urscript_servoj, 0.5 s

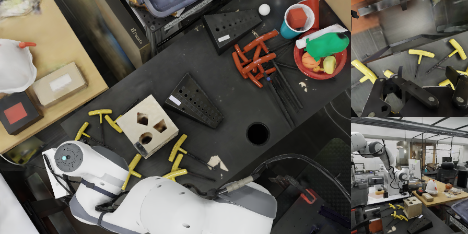R joints 22 67 -3 -75 5 143 135, 673 248 96, 0 2 -100, 87 -49 -1, 88. Camera 474 108 1387, 8 -11 -99, -74 -67 1
servoj([0.3884, 1.1681, -0.0563, -1.3060, 0.0889, 2.4874, 2.3529])
rq_move(0)

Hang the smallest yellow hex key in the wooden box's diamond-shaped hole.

servoj([0.4121, 1.2900, -0.0876, -1.1469, 0.1228, 2.4534, 2.5052])
